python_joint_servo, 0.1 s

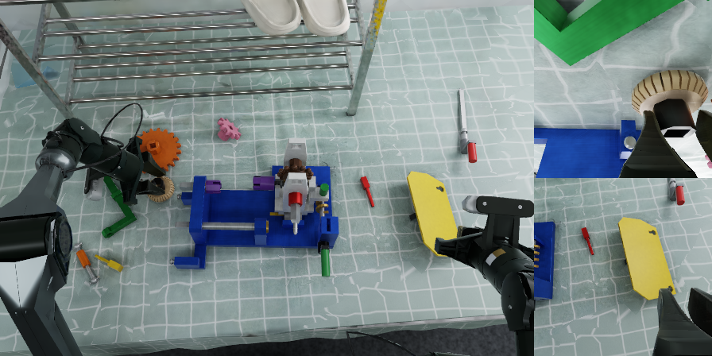R joints -8 43 -42 0 55 0, 204 -333 207, 59 -12 -79, -17 -99 3, 19. L joints 7 118 -83 -36 64 -70, 401 217 36, 0 -50 -86, 100 -1 1, 37. Camera -8 -1 899, 43 -1 -90, -5 -100 -1
right.servo_j([-0.138, 0.744, -0.731, -0.002, 0.958, -0.001])
right.gripper.move(0.019)
left.servo_j([0.120, 2.057, -1.443, -0.635, 1.116, -1.219])
left.gripper.move(0.037)

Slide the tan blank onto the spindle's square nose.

right.gripper.move(0.018)
left.servo_j([0.118, 2.052, -1.447, -0.618, 1.129, -1.233])
